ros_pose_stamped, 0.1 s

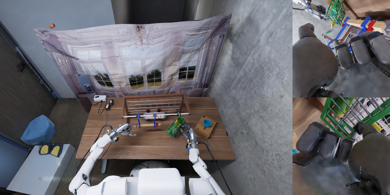R 503 -250 192, 65 62 -43, -70 72 -2, 8, tips -44 -158 227, -45 -173 229, -17 -147 130, 6 -146 128, 25 -145 122. L 432 148 267, -20 -84 -50, 97 -23 0, 62, tips -87 131 220, -87 204 220, -37 148 124, -17 150 124, 3 154 118. Camera -89 39 1346, 63 2 -77, 0 -100 -3
right_pose: {position: {x: 0.5032, y: -0.2499, z: 0.1918}, orientation: {x: -0.323, y: 0.782, z: 0.194, w: 0.496}}
right_gripper: {position: 0.0081}
right_thumb: {thumb_x: -0.0441, thumb_y: -0.1577, thumb_z: 0.2268}
right_index: {index_x: -0.0449, index_y: -0.1734, index_z: 0.2286}
right_middle: {middle_x: -0.0171, middle_y: -0.1474, middle_z: 0.1298}
right_ring: {ring_x: 0.0061, ring_y: -0.1464, ring_z: 0.1279}
right_little: {little_x: 0.0249, little_y: -0.1447, little_z: 0.1219}
left_pose: {position: {x: 0.4325, y: 0.1478, z: 0.2665}, orientation: {x: 0.679, y: 0.537, z: -0.393, w: 0.311}}
left_gripper: {position: 0.0621}
left_thumb: {thumb_x: -0.0868, thumb_y: 0.1307, thumb_z: 0.2197}
left_index: {index_x: -0.0874, index_y: 0.2045, index_z: 0.2196}
left_middle: {middle_x: -0.0366, middle_y: 0.1483, middle_z: 0.1244}
left_ring: {ring_x: -0.0170, ring_y: 0.1503, ring_z: 0.1237}
left_little: {little_x: 0.0029, little_y: 0.1542, little_z: 0.1178}

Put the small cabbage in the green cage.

right_pose: {position: {x: 0.5067, y: -0.2475, z: 0.1854}, orientation: {x: -0.321, y: 0.762, z: 0.205, w: 0.524}}
right_gripper: {position: 0.0000}
right_thumb: {thumb_x: -0.0443, thumb_y: -0.1574, thumb_z: 0.2269}
right_index: {index_x: -0.0448, index_y: -0.1731, index_z: 0.2285}
right_ring: {ring_x: 0.0061, ring_y: -0.1464, ring_z: 0.1280}
left_pose: {position: {x: 0.4324, y: 0.1478, z: 0.2664}, orientation: {x: 0.678, y: 0.537, z: -0.393, w: 0.312}}
left_gripper: {position: 0.0644}
left_thumb: {thumb_x: -0.0868, thumb_y: 0.1309, thumb_z: 0.2197}
left_index: {index_x: -0.0872, index_y: 0.2041, index_z: 0.2196}
left_ring: {ring_x: -0.0171, ring_y: 0.1504, ring_z: 0.1235}
